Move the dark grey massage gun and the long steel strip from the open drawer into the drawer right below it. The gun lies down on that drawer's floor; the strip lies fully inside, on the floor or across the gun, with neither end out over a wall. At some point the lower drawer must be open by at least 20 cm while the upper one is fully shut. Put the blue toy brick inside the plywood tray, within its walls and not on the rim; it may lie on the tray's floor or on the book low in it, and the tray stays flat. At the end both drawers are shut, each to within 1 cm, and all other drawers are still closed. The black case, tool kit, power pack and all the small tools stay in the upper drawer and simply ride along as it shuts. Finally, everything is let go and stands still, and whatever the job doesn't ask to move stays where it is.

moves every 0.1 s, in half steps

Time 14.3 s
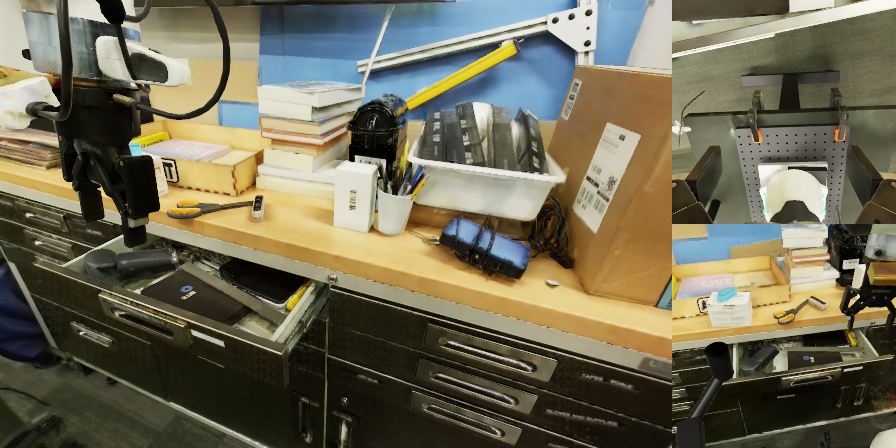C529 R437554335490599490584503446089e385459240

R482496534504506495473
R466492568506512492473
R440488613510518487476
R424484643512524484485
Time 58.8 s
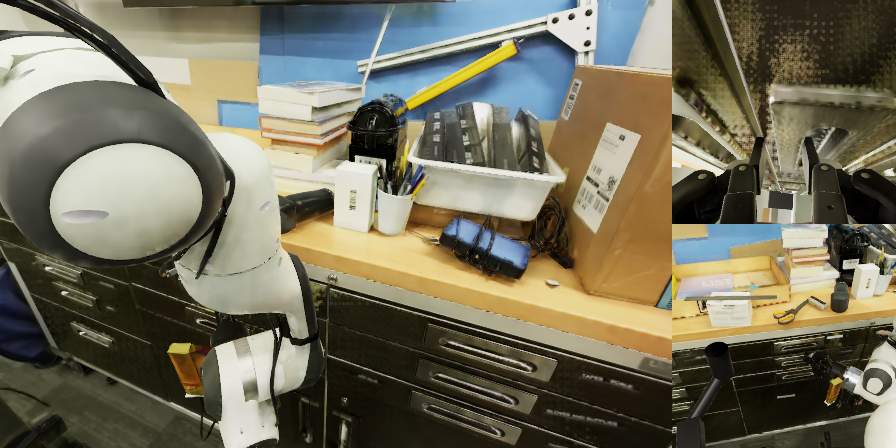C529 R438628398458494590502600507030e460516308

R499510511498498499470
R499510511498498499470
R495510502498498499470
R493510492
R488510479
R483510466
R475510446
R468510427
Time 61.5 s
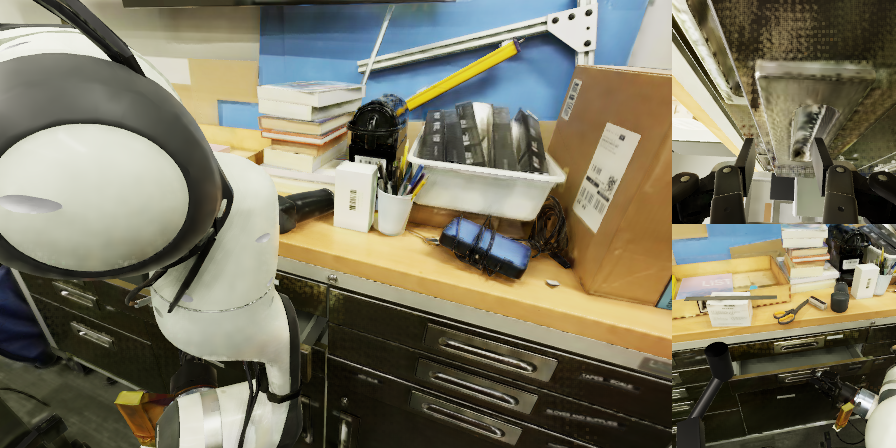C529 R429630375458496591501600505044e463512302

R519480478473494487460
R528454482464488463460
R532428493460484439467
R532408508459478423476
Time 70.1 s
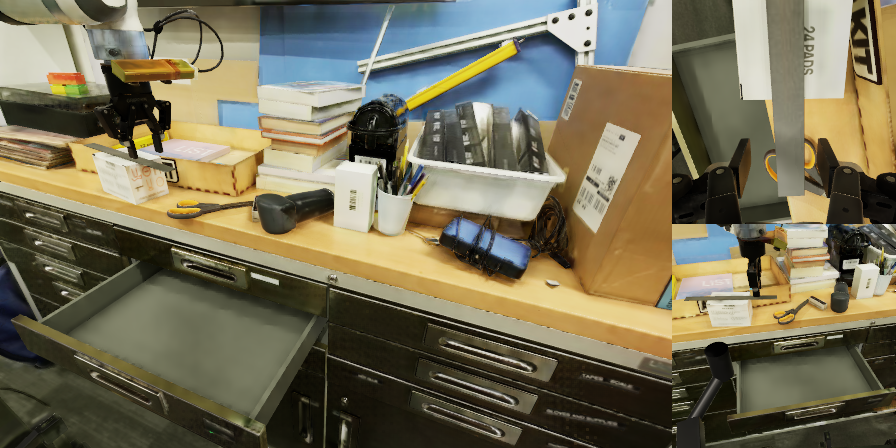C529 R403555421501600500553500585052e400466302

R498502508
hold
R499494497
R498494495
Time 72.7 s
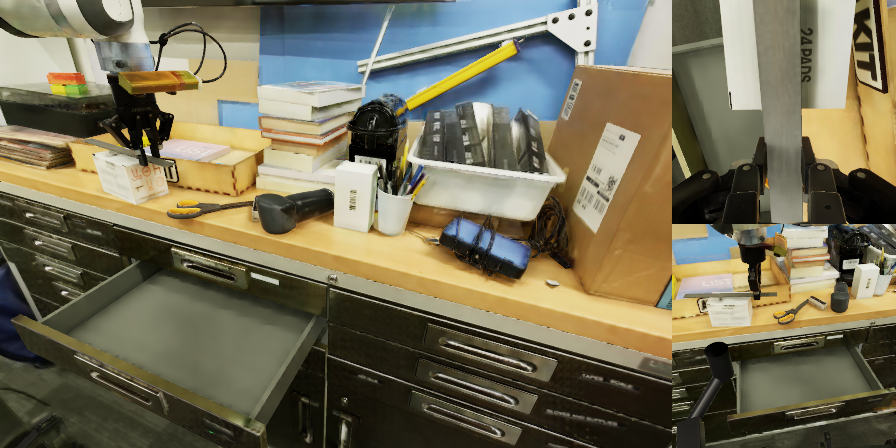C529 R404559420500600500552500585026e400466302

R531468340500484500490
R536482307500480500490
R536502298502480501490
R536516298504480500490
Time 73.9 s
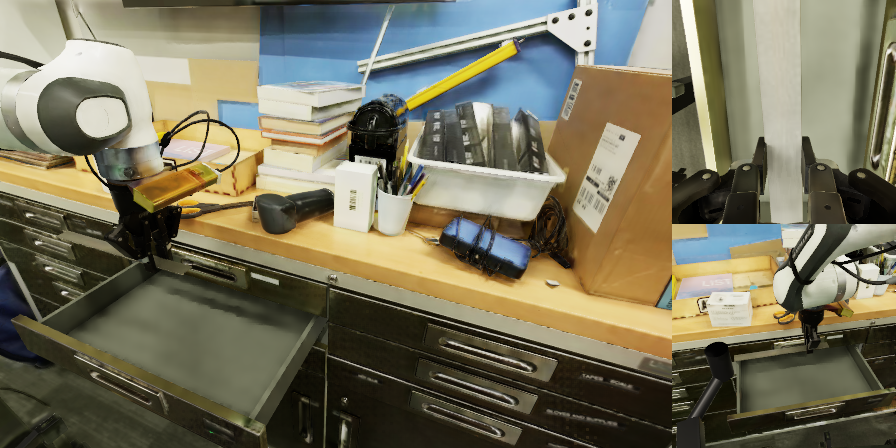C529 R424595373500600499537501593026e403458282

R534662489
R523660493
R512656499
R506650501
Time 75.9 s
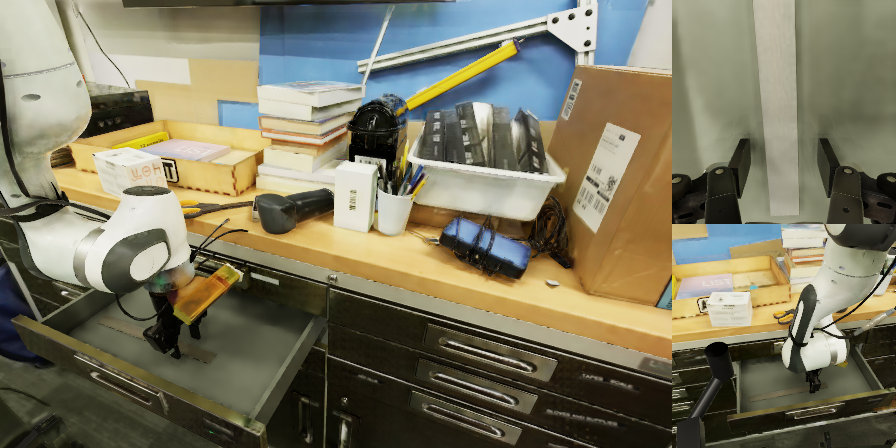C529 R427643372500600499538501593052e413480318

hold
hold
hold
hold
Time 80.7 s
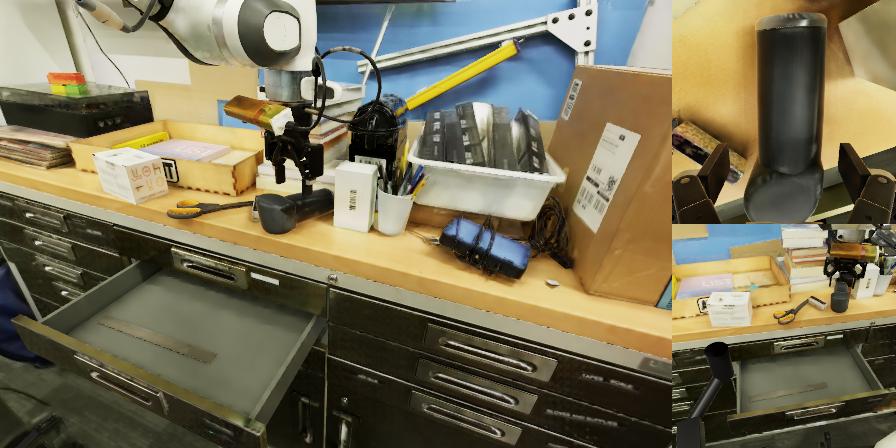C529 R482567404499600501572501431080e420471304

R504504497
R501504498
hold
hold
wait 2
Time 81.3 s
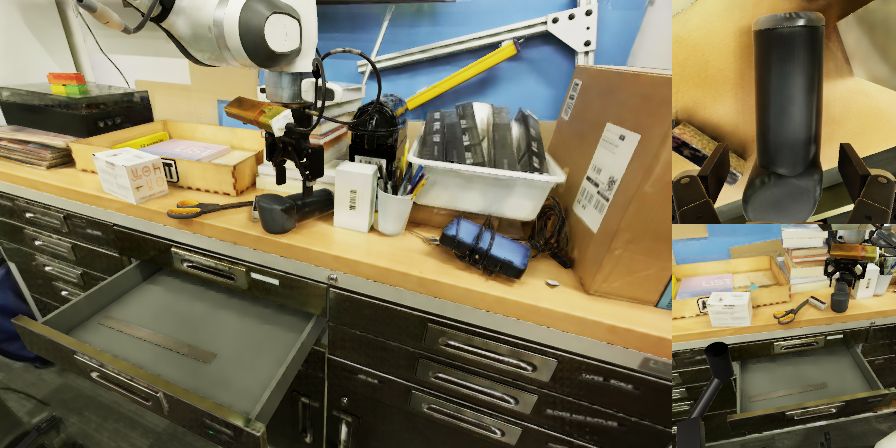C529 R482567404499600501571501430080e420471304

R501520498
R503538499
R504554497
R504562500
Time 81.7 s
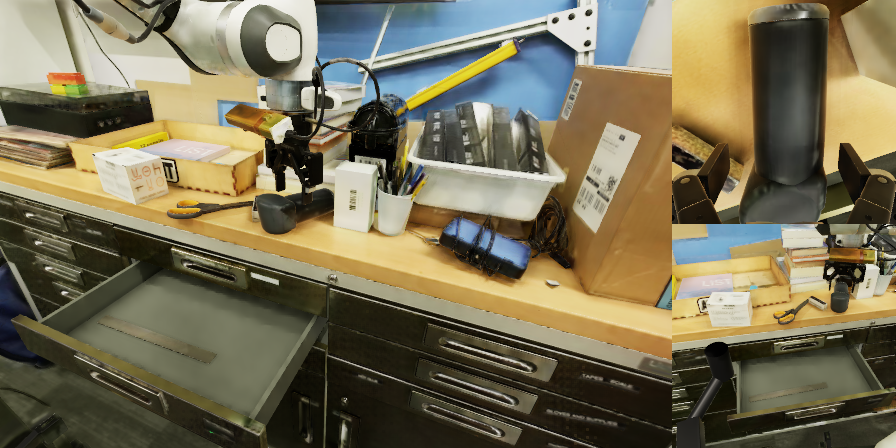C529 R482572403499600499571500430080e421472306

R504558500
R503552499
R501534498
R499518497
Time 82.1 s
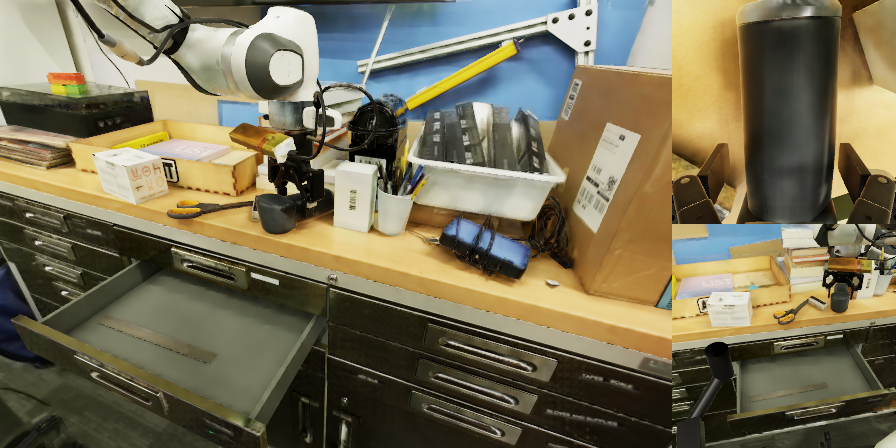C529 R482579404499600498571499430080e422475308

R499506497504500497460
R499502497504500497460
R499502497504500497460
R499502497504500497460
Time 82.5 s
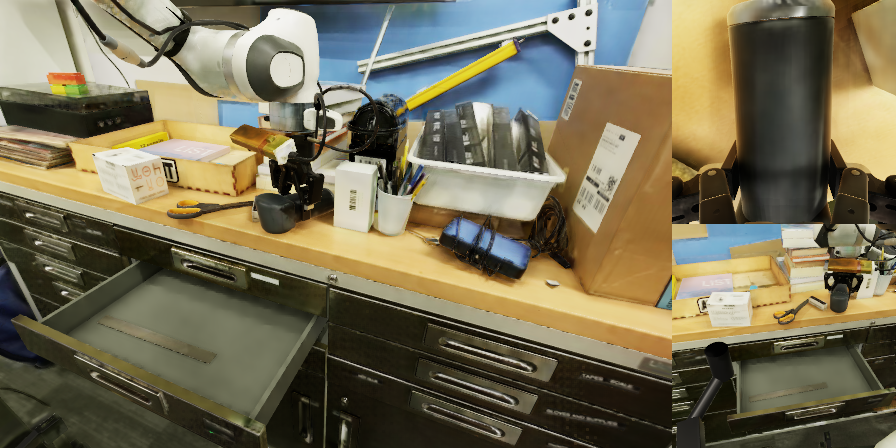C529 R482579404499600498571499430059e422475308

R496502498504498497460
R496502498504498497460
R496474498504498497460
R496446498
R490416484504496497490
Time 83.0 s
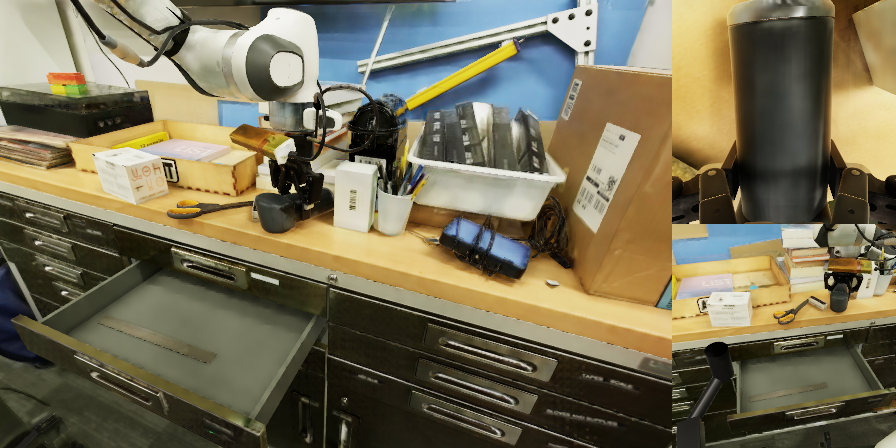C529 R482579404499600498571499430059e421474308

R485388471504492497490
R462394420503480499490
R442414375503468499490
R420444332500458500490
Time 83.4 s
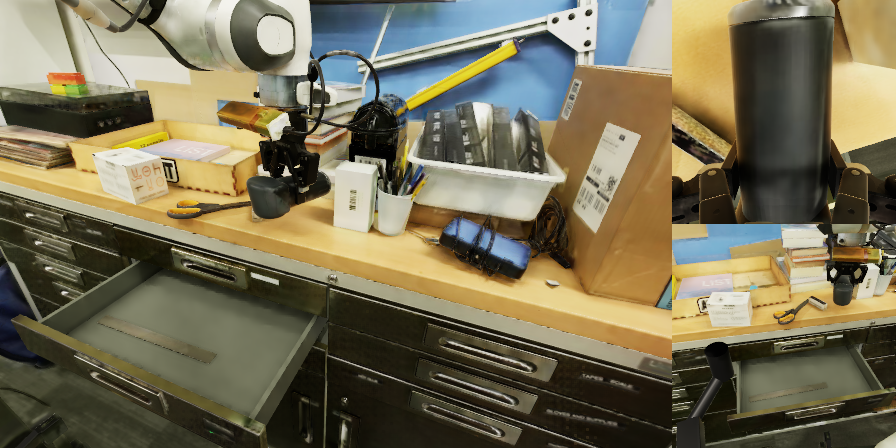C529 R479568397500600499576499435059e418468299

R407464308500454500490
R404480305504452500490
R404488309508452497490
R423528340508460497490
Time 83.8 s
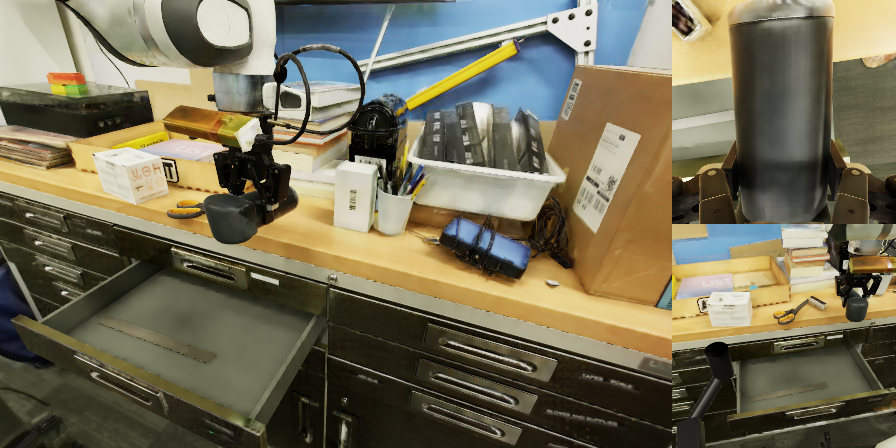C529 R467568372498600496588500452059e410459281

R439564372509466495490
R461598418509476495490
R482620454507484494490
R495626478506490496490
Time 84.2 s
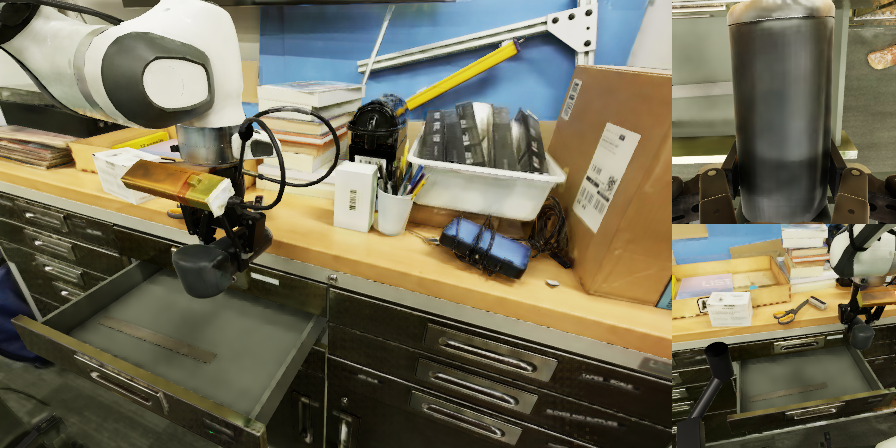C529 R459583360498600497592500460059e407457274

R506628492506492496490
R511630501506492496490
R512630503505494498490
R511632505504494500490
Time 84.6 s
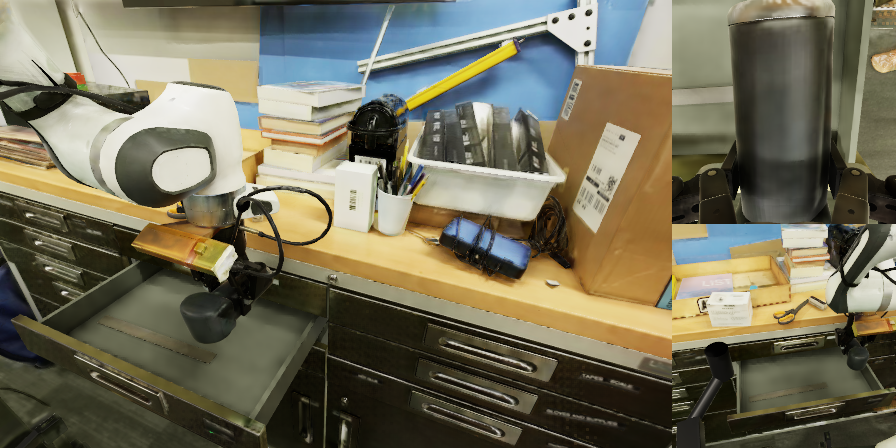C529 R459605358500600498592499461059e412461286

R510632507504494500490
R510628507505494498490
R508624511505496498490
R509604513504496500490
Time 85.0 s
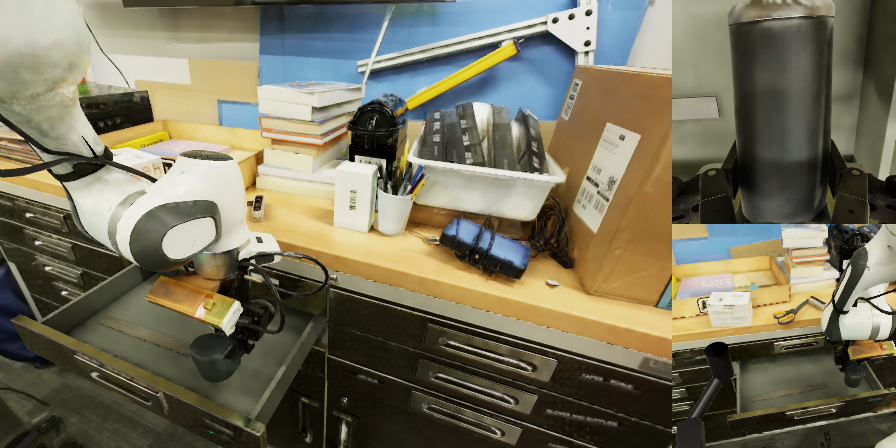C529 R459626357500600497592499461059e419469301

R509584518506496501490
R512558521506494501490
R512540521506496501490
R511524519506496501490
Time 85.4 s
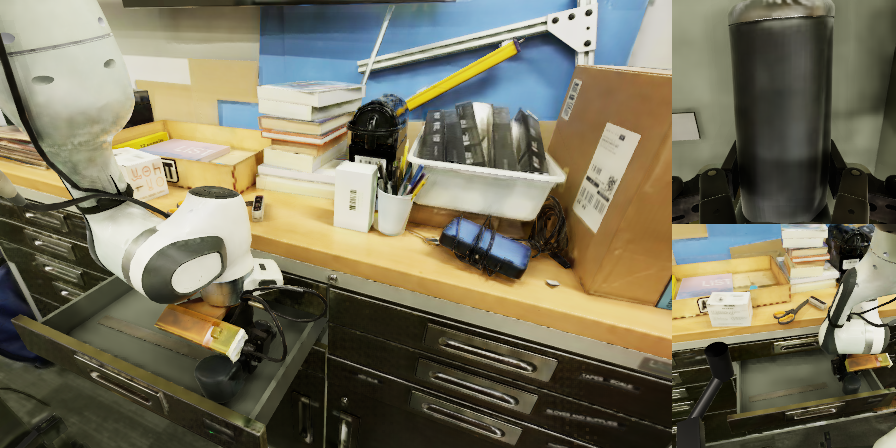C529 R459637357500600496592498461059e423476309

R509512518509496500490
R508508517509496500490
R507506514506496501490
R505500513506496501490
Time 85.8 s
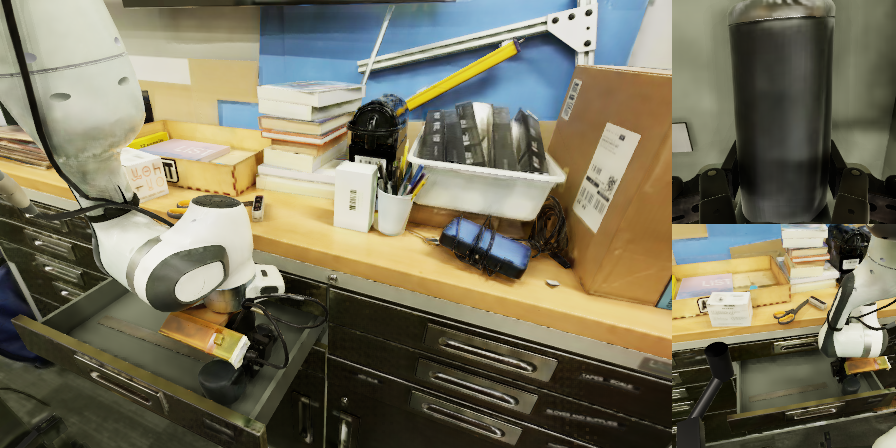C529 R460640357500600497592498461059e425479311

R505496513506496501490
R505496513506496501490
R505496513506496501490
R503496512506496501490
R504496511506496501490
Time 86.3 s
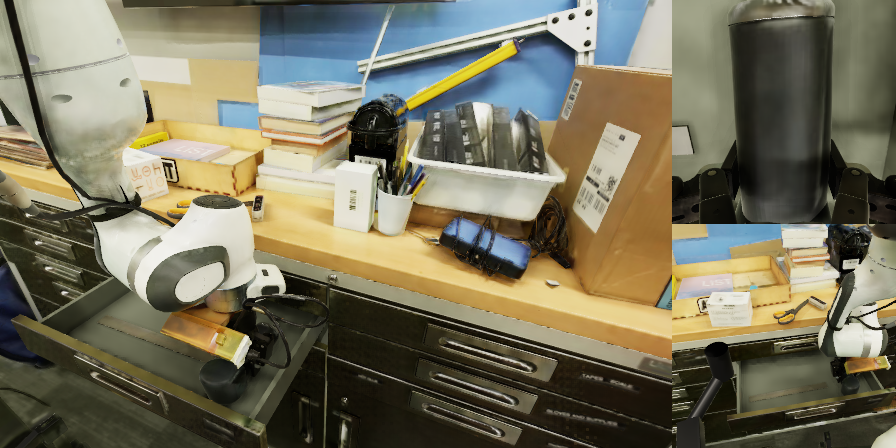C529 R460640358500600498593499462059e426479311

R504496506
R502496505
R502496505
R501496503
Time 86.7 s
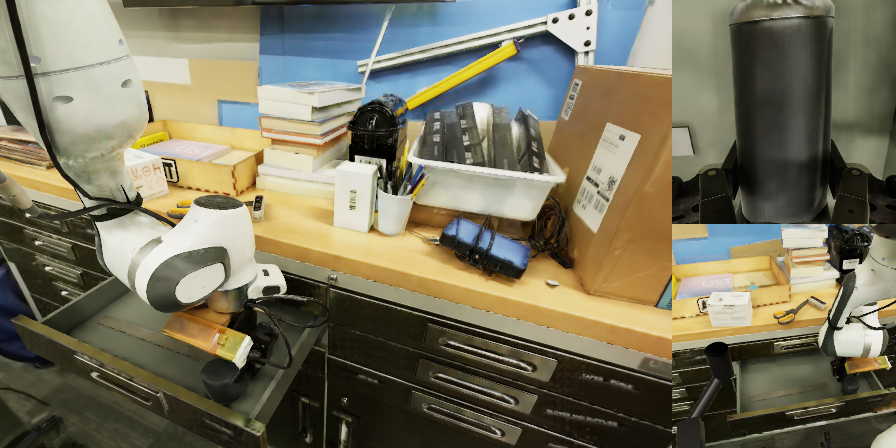C529 R460640359500600499593500463059e426479311

R501496503
R501496503503498499521
R501498503503498499521
R501498503503498499521
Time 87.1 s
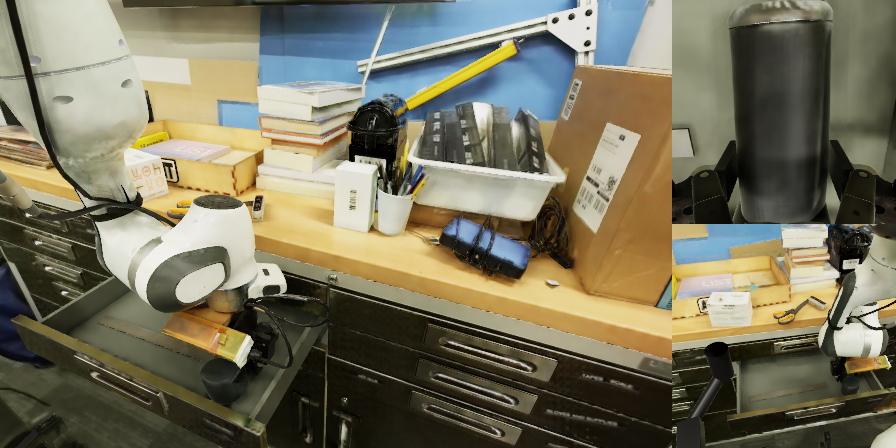C529 R461640359500600500593500463069e426479311

R500498500500500500515
R496464498500500500506
R495428496
R494386490
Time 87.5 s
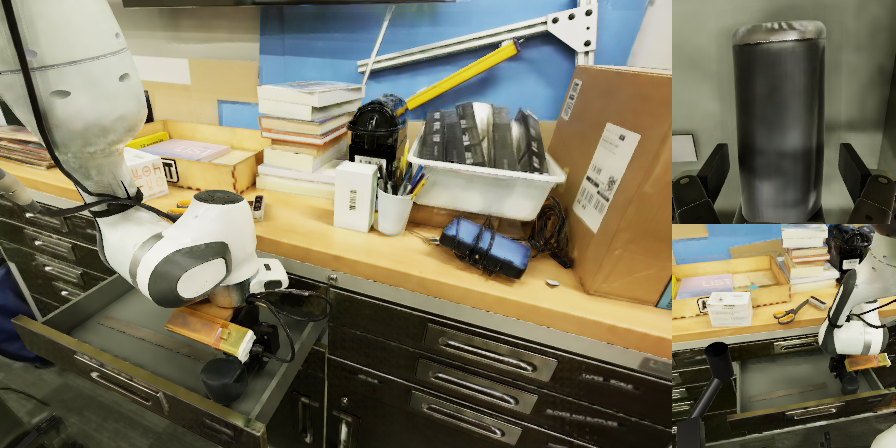C529 R462637361501600501593500463080e425477309

R488352483
R464358435498498508460
R438378387500498513460
R415418338502498519460
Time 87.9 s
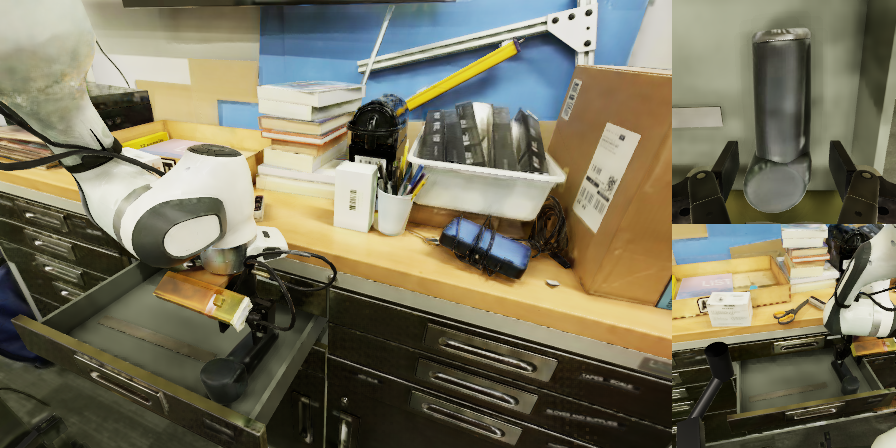C529 R460620357498600502593503463063e418466296

R402448310505498522460
R397478306509498524460
R396496312513498524460
R421534363516498517460
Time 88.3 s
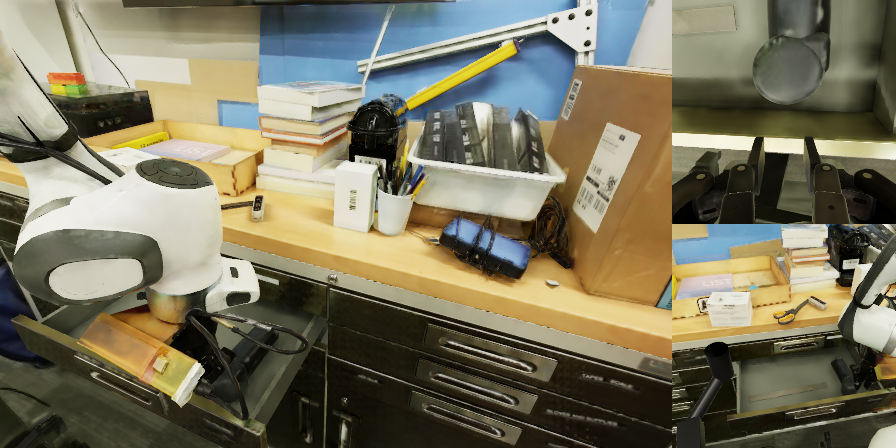C529 R448618332485599507591517462027e413460283

R449568412518500509468
R477582460513498500477
R493590488506498496487e555550608
R501576507502496496500
